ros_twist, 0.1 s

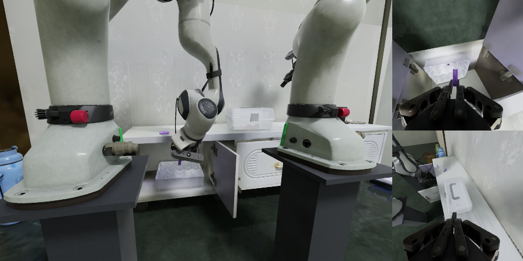R 427 -552 588, 19 59 -79, 95 -31 0, 0. L 321 56 232, 69 20 -69, 0 96 28, 14. Camera -405 121 498, 96 -19 -19, -19 -98 0

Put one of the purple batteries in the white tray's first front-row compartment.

right_twist: {linear: {x: 0.000, y: 0.000, z: 0.000}, angular: {x: 0.00, y: 0.00, z: 0.00}}
right_gripper: {position: 0.000}
left_twist: {linear: {x: 0.162, y: 0.196, z: -0.104}, angular: {x: -0.16, y: -0.45, z: -0.19}}
left_gripper: {position: 0.000}
